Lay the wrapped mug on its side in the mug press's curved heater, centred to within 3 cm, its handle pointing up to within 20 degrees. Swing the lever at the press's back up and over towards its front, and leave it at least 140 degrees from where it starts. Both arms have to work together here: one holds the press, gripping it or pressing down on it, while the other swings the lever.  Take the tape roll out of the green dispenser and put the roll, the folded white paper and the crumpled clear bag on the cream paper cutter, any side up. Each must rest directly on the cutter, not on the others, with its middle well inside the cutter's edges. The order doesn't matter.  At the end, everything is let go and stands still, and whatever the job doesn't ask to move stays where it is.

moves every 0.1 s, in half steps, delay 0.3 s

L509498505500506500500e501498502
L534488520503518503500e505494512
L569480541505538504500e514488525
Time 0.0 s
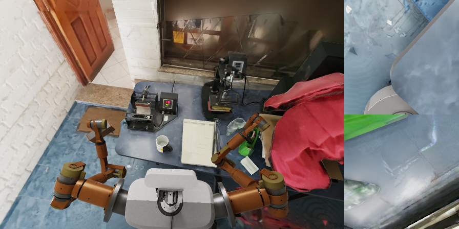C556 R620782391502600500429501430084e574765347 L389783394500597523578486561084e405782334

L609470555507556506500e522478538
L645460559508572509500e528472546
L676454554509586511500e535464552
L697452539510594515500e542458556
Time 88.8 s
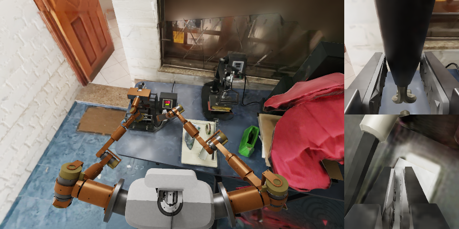C556 R487810455482586548594501535002e561746361 L445755494511517598599500489020e395770354

R502504499 L500506500
R502504499 L502504501500500500520
R501504496 L500504500500500500520
R501504496 L501502498500500500506
R502504499
R502504499
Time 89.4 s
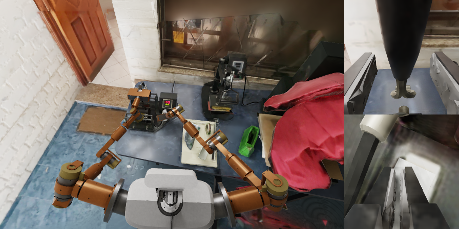C556 R487810455482586547594500535002e561746361 L445758494511519598599499489040e395770354

R502504499
R502492499 L499498489500500500506
R503480497 L497496480500500500506
R503480497 L497498480
R501478498500500500512 L498496479500500500506
R502474494500500500512 L497494474500500500506
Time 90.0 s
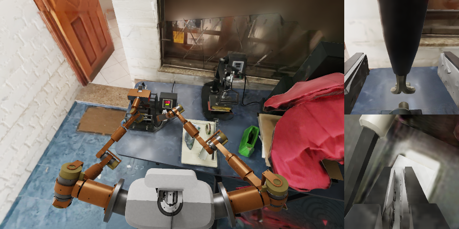C556 R488810453483587546594500535002e561746361 L445757492511518598599499489045e395771353

R504474495 L497494474
R502476494 L496494478
R502476492500500500516 L497490480500500500505
R503474490500500500516 L498486479502500501505
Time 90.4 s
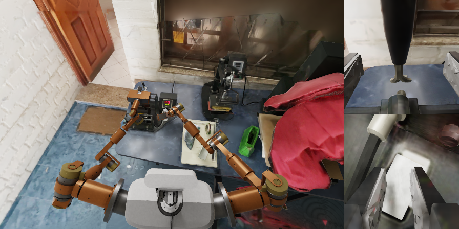C556 R488804453483587546594500535014e563747361 L445756487511519598599499489051e393773350

R505476491 L499486477
R505478491 L497488480e484500497
R505478491500500500516 L496484484e485498502
R503476490500500500516 L496480486
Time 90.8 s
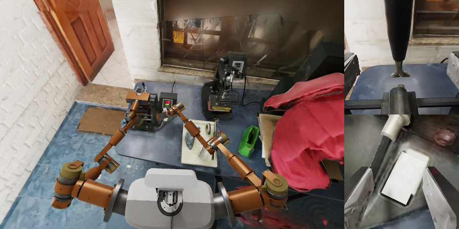C556 R488799450482587546593500536030e564748361 L445753482511518598599499489055e392774348

R505474491 L500480487
R504478493 L499484489
R503492497 L500492494
hold
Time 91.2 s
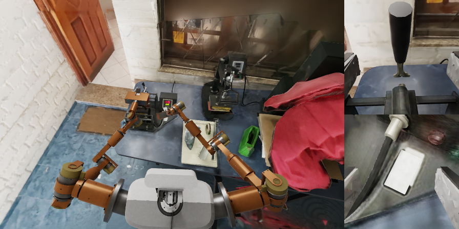C556 R489794448482587546593500536046e565748361 L444749479511518598599499489055e390774348

hold
hold
hold
hold
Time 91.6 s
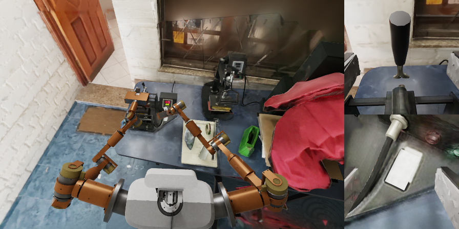C556 R489793448482587546593500536046e565749361 L444748479511518598599499489055e390774348

hold
hold
hold
hold
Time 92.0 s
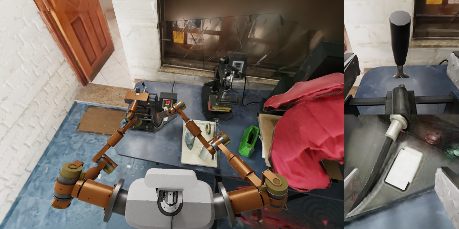C556 R489793448482587546593500536046e565749361 L444748479511518598599499489055e390774348

hold
hold
hold
hold
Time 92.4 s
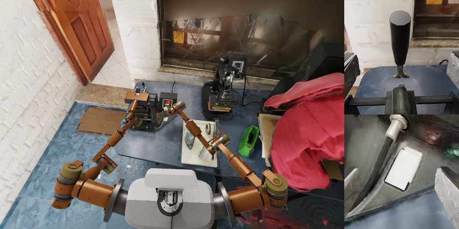C556 R489793448482587546593500536046e565749361 L444748479511518598599499489055e390774348

hold
hold
hold
hold
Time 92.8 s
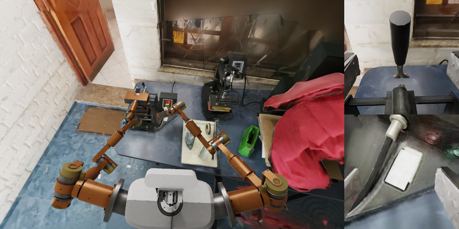C556 R489793448482587546593500536046e565749361 L444748479511518598599499489055e389774348

done
